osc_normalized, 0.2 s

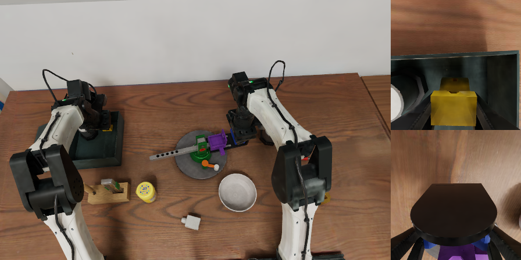R 419 -170 107, 0 2 -100, -99 -17 0, 60. L 519 321 70, 36 0 -93, -4 -100 -1, 36. Camera 55 -3 819, 48 -3 -88, -6 -100 -1

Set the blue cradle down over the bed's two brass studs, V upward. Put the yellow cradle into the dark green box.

[0.000, 0.002, -0.001, 0.003, -0.003, 0.005, -0.05, -0.003, 0.000, -0.019, -0.001, 0.005, 0.000, 0.46]
